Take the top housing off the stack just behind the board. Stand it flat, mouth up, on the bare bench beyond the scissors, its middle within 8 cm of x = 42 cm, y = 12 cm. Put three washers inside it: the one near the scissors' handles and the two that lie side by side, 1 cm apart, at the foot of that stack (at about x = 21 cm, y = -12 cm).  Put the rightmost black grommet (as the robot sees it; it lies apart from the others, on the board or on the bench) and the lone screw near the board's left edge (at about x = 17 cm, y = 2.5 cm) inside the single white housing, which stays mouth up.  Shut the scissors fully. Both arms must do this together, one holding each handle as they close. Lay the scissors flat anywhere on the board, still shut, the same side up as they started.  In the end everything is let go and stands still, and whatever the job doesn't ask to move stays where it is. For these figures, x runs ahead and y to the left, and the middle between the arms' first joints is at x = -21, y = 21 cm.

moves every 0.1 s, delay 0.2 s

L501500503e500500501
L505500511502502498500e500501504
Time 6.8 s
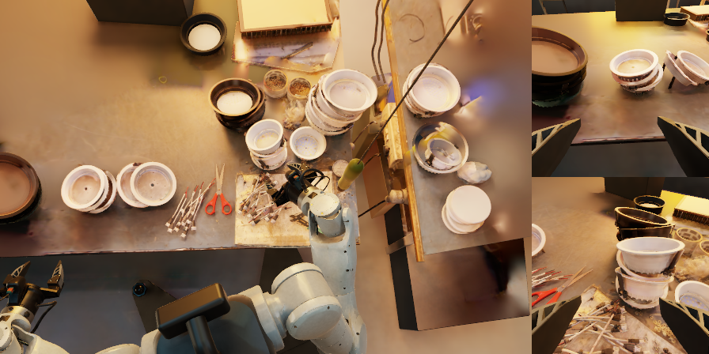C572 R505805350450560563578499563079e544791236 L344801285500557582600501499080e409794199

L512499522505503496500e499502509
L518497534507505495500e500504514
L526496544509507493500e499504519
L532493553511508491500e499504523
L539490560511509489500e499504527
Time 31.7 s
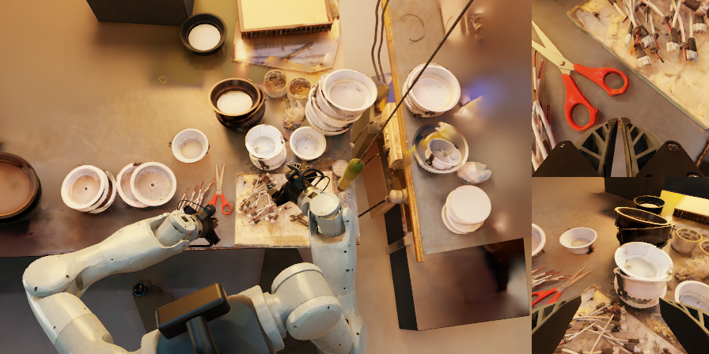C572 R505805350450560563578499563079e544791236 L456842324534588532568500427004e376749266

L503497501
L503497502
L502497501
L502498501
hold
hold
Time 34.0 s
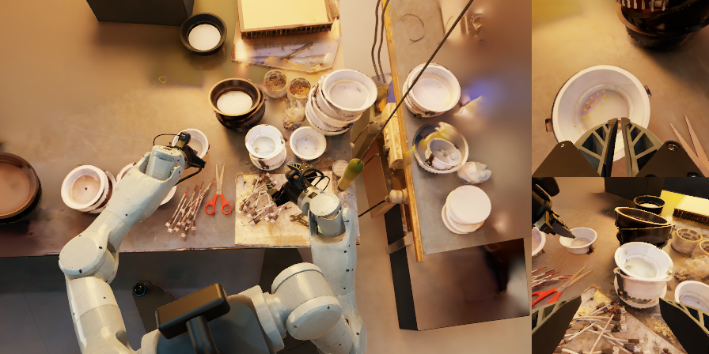C572 R505805350450560563578499563079e544791236 L436829379517585550594502465004e395751279

L497501502e502501501
hold
hold
hold
hold
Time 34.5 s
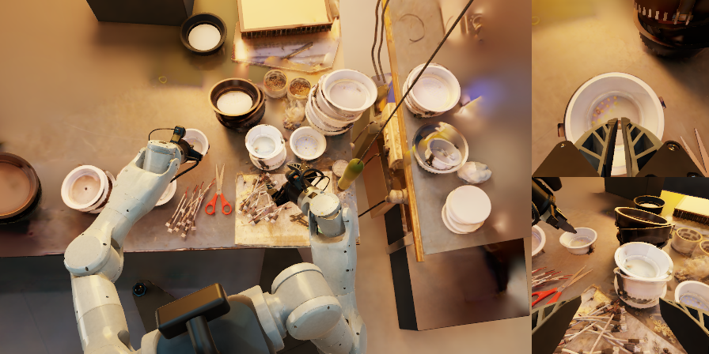C572 R505805350450560563578499563079e544791236 L434829383516585551596500471004e397752280

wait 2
L499505500
L500510501
L500512501
L501510500
L500508500
L500508501
L500507501
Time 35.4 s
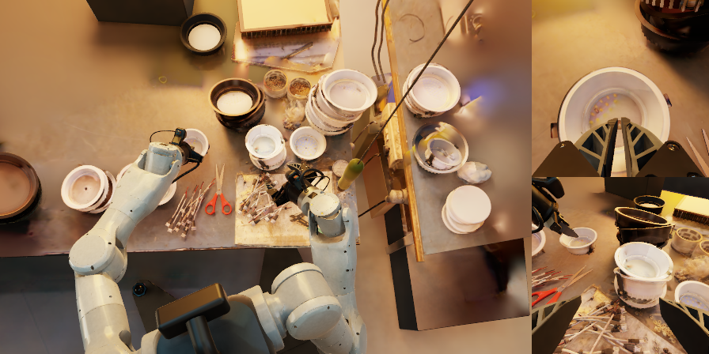C572 R505805350450560563578499563079e544791236 L433833383516585551596500471004e399753280

L500507500
L501506500
L501506500
L500505501
L500504500
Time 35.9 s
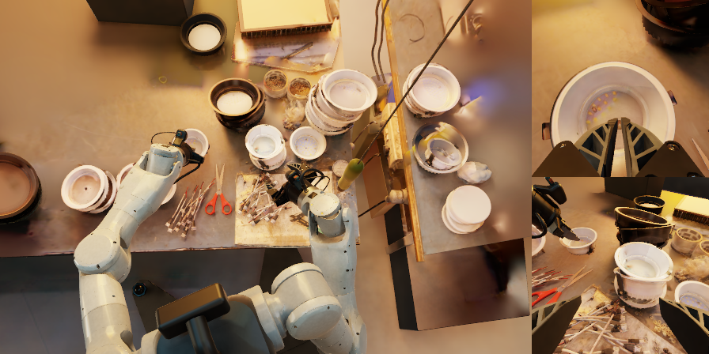C572 R505805350450560563578499563079e544791236 L434836383516585551596500471004e401754280

L500503500
L500504500
L500505501
L501505500
L501504500
